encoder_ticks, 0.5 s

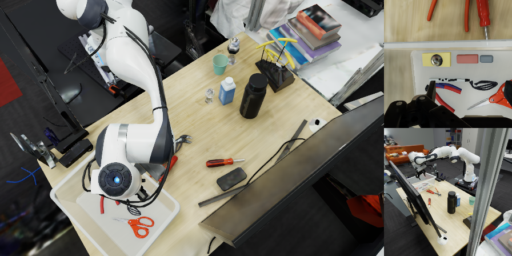R joints -6 62 -51 -57 39 88 44, 592 -375 176, -25 11 -96, 97 -1 -25, 88. Camera 900 -415 1029, -31 34 -89, 75 67 0
1983,2756,1467,1402,2487,3054,2548,88

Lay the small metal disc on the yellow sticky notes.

1972,2756,1478,1415,2477,3045,2551,88
